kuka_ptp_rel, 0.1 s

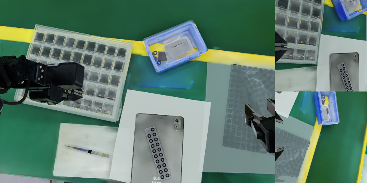R joints -15 -78 61 -134 -77 17 -39, 324 -221 154, 60 22 -77, 34 -94 0, 44. L joints -13 63 -48 -115 6 29 -49, 323 209 93, 3 -48 -88, -100 -3 -1, 2. Camera 160 36 912, 22 3 -97, 12 -99 0

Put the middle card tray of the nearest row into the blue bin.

R: GRIP(44.1)
L: PTP_REL {A1 -1.27, A2 -3.95, A3 -0.57, A4 -0.35, A5 -1.13, A6 5.41, A7 1.88}
L: GRIP(0.0)
